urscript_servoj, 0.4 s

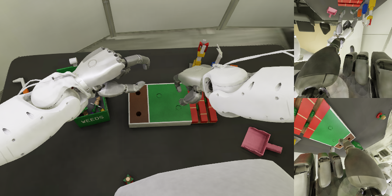R joints 123 -18 -58 95 -44 -12 -16, 498 -51 135, -2 17 -99, -100 -2 1, 25, tips -49 -73 197, -45 -105 196, -28 -73 100, -8 -77 94, 10 -85 84. L joints 89 -57 -11 95 -81 -27 24, 487 70 279, 20 -80 -57, 74 -26 62, 30, tips -50 73 195, -48 111 193, -28 77 99, -7 79 94, 11 86 83. Camera 174 71 766, 45 -2 -89, -4 -100 0
servoj([2.1543, -0.3095, -1.0086, 1.6611, -0.7730, -0.2024, -0.2754]) # right
rq_move(187) # right
set_thumb([-0.049, -0.073, 0.197]) # right
set_index([-0.045, -0.105, 0.196]) # right
set_middle([-0.028, -0.073, 0.100]) # right
set_ring([-0.008, -0.077, 0.094]) # right
set_little([0.010, -0.085, 0.084]) # right
servoj([1.5584, -0.9968, -0.1953, 1.6647, -1.4178, -0.4791, 0.4212]) # left
rq_move(174) # left
set_thumb([-0.050, 0.073, 0.195]) # left
set_index([-0.048, 0.111, 0.193]) # left
set_middle([-0.028, 0.077, 0.099]) # left
set_ring([-0.007, 0.079, 0.094]) # left
set_little([0.011, 0.086, 0.083]) # left

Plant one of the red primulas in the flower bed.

servoj([1.9479, -0.3258, -0.8301, 1.7080, -1.0385, -0.1153, -0.2149]) # right
rq_move(180) # right
rq_move(166) # left
